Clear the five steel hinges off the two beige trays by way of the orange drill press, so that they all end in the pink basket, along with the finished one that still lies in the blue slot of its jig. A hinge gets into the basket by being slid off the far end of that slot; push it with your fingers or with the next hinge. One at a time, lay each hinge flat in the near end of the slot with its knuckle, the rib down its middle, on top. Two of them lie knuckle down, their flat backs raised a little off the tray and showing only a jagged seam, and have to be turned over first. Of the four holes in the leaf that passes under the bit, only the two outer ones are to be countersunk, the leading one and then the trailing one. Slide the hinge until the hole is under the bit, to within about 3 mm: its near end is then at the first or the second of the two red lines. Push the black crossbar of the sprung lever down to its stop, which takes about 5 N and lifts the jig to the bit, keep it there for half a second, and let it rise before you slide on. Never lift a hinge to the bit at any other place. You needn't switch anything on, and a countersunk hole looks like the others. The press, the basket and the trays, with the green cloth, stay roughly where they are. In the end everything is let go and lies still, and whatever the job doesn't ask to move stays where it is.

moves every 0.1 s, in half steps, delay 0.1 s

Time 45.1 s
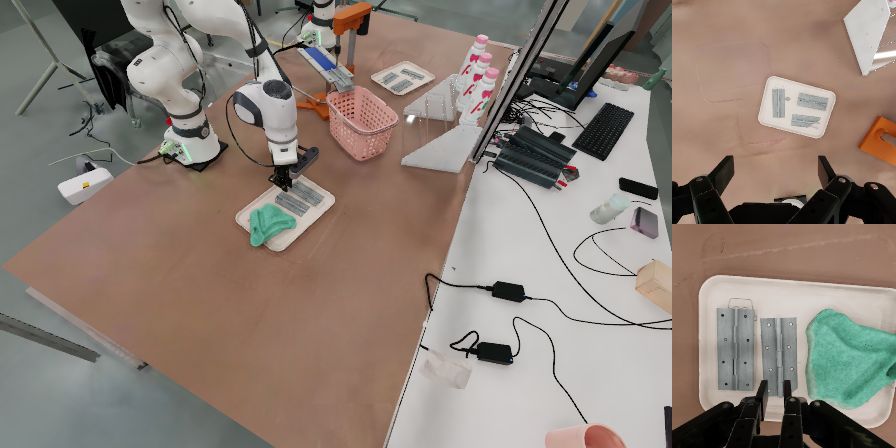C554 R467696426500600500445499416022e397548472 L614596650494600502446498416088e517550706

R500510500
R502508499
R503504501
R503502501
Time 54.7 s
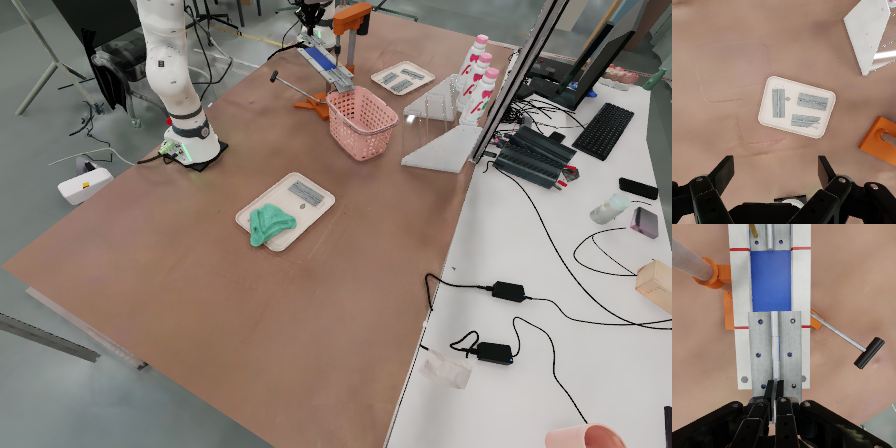C554 R478649600499600499414499449007e408554507 L614596650494600502446498416088e517550706

R502512513
R502512513
R500510509
R501510506
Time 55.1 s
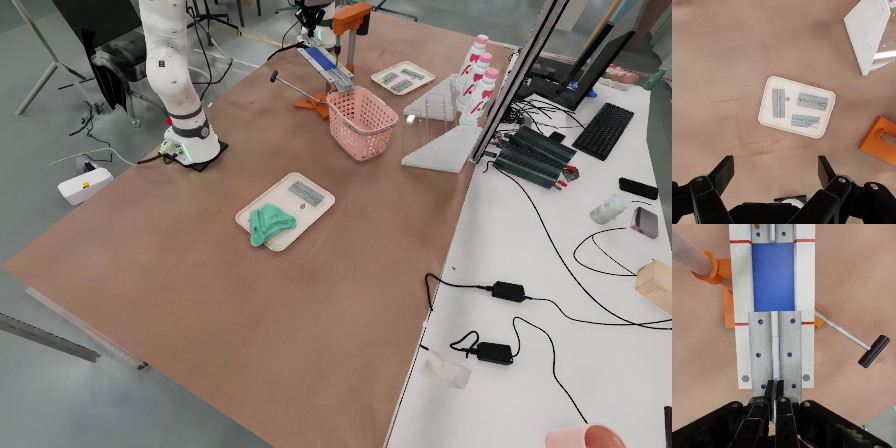C554 R478651602499600499414499449007e409555508 L614596650494600502446498416088e517550706

R501506506
R500504504
R502502504
hold
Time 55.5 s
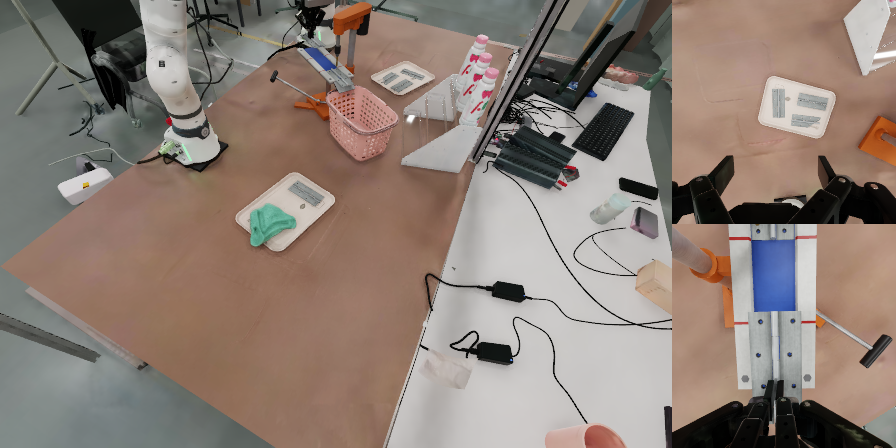C554 R479652602499600500414499449007e410555508 L614596650494600502446498416088e517550706

hold
R500500504
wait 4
R505520493 L493524499500512500500
R512540485499502498493 L485548497500524500500
R515550481 L479568497499528498460
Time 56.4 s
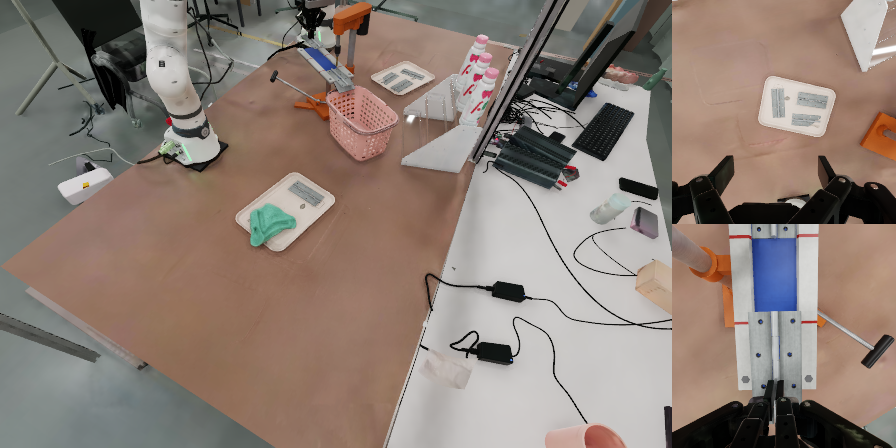C554 R479654601499600500414499449007e410556508 L613599650494600502441498420088e516549707

R512542485 L477566498498530496460
R504528491 L476564501497532499460
R502524495 L477566498497530499460
R502516499 L480566497499530498460
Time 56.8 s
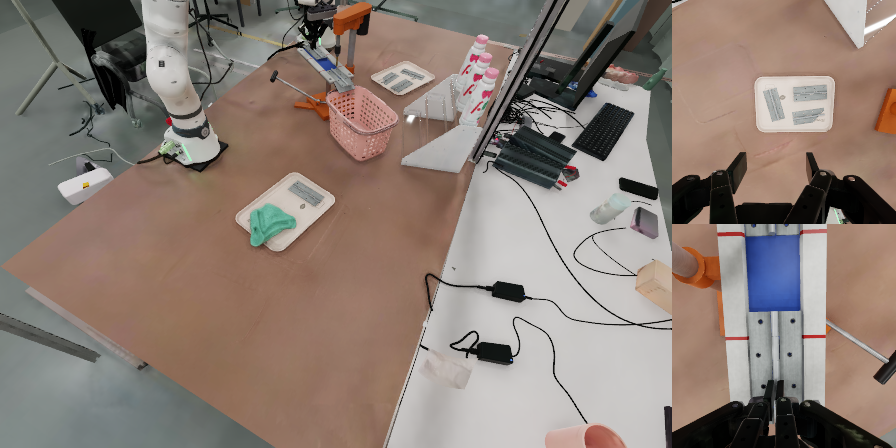C554 R481662599500600499414500450007e412557508 L608613650495600503424498435061e510547710

R502510499 L478566496499532498467
R502502499500500500515 L477564498499532498477
R499500498500500500515 L478566500497530499487
R499490498502500499514 L478566500497530499500
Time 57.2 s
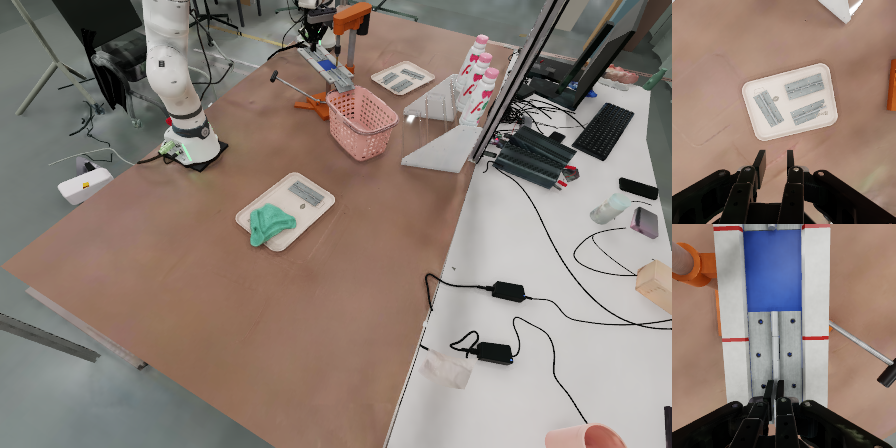C554 R481664599500600500414500449012e413557508 L604627649495600503411497455024e507546711

R499482498500500500505 L479564497497530499500
R496480505495486491478 L478564496496532497500
R491484513492472484478 L479566497498532496500
R488494520491470478482 L477566498499530498500
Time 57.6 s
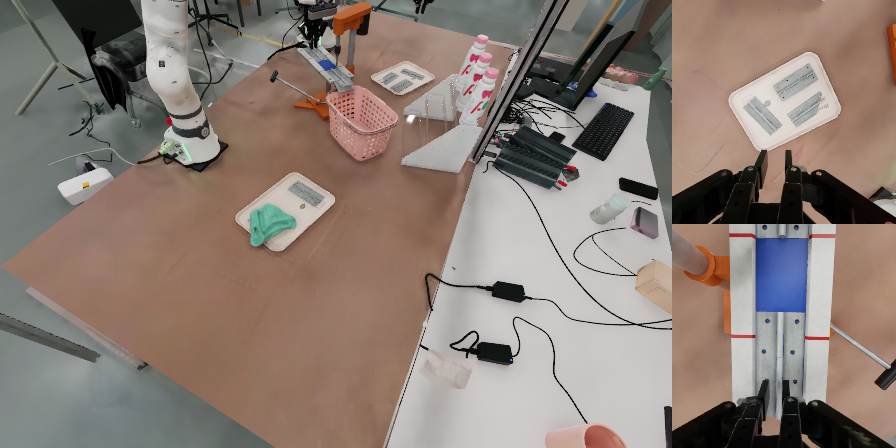C554 R481661600504600498418502443013e411556508 L599641648497600502403497478022e505545712

R489500514492470479492 L479564497499530498500
R492504511492470479500 L480564497497530499500
R491502513492470479500 L480568497497532499500
R490500516491468478500 L480568497497532499500
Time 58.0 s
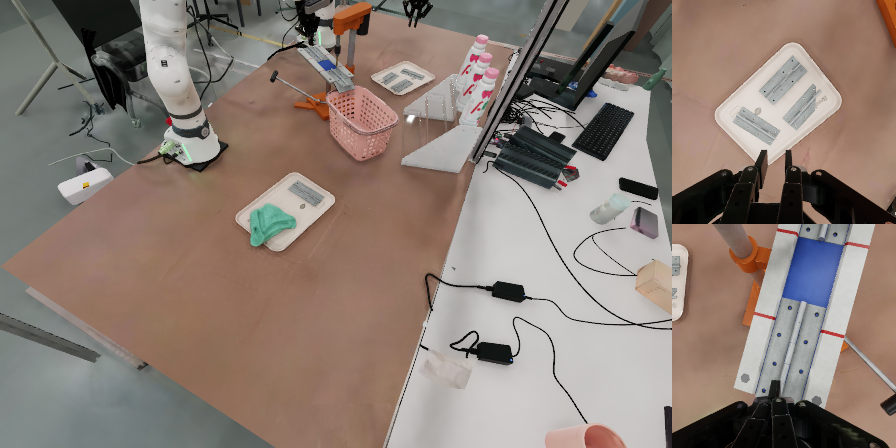C554 R479660604520598495435509425000e408555510 L594655648498600502400498501022e505545712

R492502515491468478500 L482566496497530499500
R494502514492470479500 L482566496499530498500
R491502513492470479500 L482566496499530498500
R492500515494470479500 L482568496499530498500
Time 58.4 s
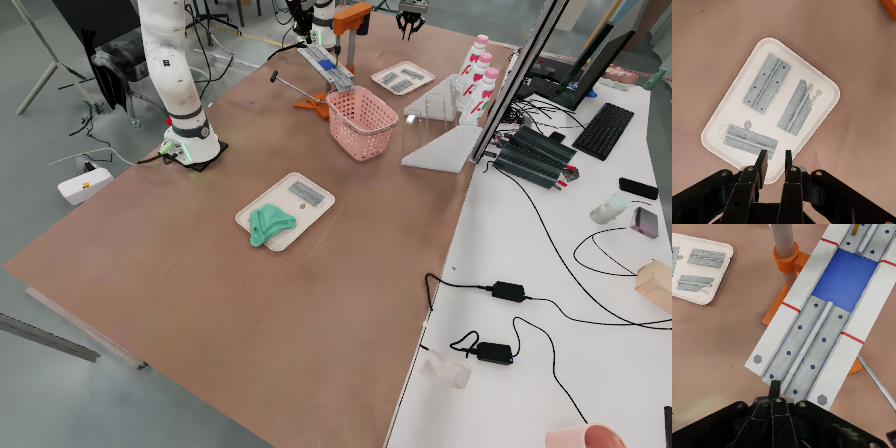C554 R477660608536593496456513411000e405554511 L590669647499600502403498525022e507546710

R489502514494470479500 L483566497497532499500
R493502513492468479500 L485566497497532499500
R494500514491468478500 L485568497497530499500
R492502515491470478500 L489568496497528499500
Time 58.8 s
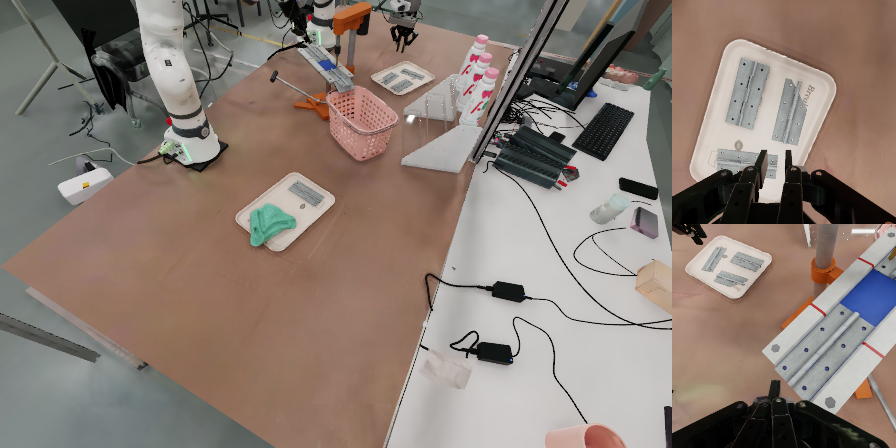C554 R475660612550587501481512403000e402553511 L586683646499600501412499547022e511548706

R491504513494470479500 L492566497499528498500
R493506513494470479500 L496552497499520498500
R496508511494468479500 L499540498500512500500
R494512510492468479500 L500526500500508500500
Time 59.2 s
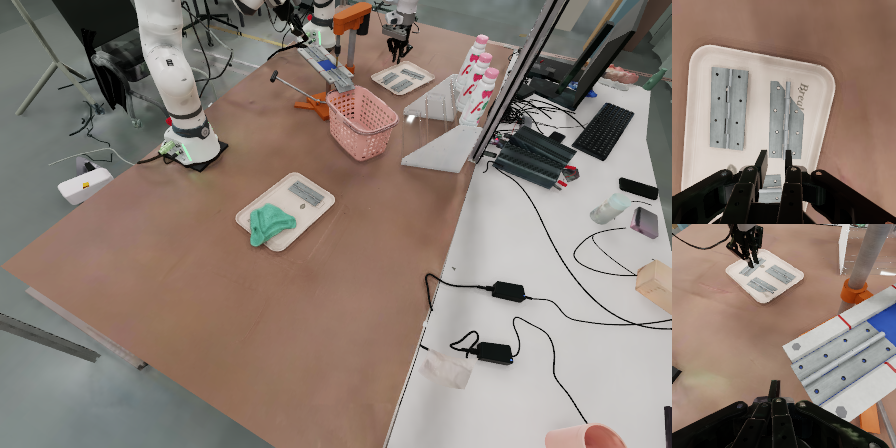C554 R474661616562578509506507400000e400553512 L585696646500600500421500561022e517550702

R494510510492470479500 L502522499
R506506490495480487500 L501512497
R513506473499490494500 L500504500
R524500459
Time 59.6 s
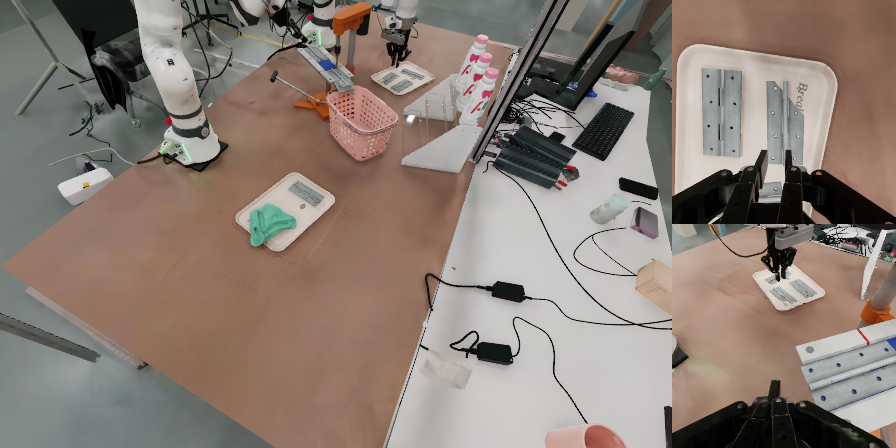C554 R474663616568571517524500403000e400553511 L584699646500600500423499563022e519552700

R521500458
R521500458
R525500452
R528502445
